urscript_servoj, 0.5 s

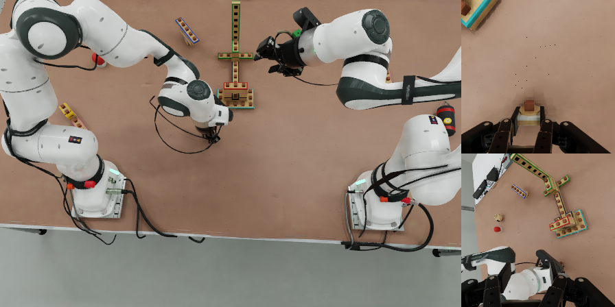R joints 86 -37 -27 -149 -32 154 101, 259 -71 403, 32 56 -77, -21 -75 -63, 60. L joints -4 29 -55 -143 53 150 -59, 182 119 18, 0 0 -100, -70 -71 0, 32. Camera -307 -3 1138, 36 2 -93, 5 -100 -1
servoj([1.5089, -0.6380, -0.4697, -2.5991, -0.5571, 2.6875, 1.7702]) # right
rq_move(84) # right
servoj([-0.0716, 0.5027, -0.9518, -2.4986, 0.9300, 2.6121, -1.0306]) # left
rq_move(164) # left

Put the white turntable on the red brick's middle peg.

servoj([1.5418, -0.4408, -0.5493, -2.5722, -0.5106, 2.8683, 1.7231]) # right
servoj([0.4611, 0.4930, -1.4598, -2.5480, 0.7479, 2.5810, -0.5959]) # left
rq_move(255) # left
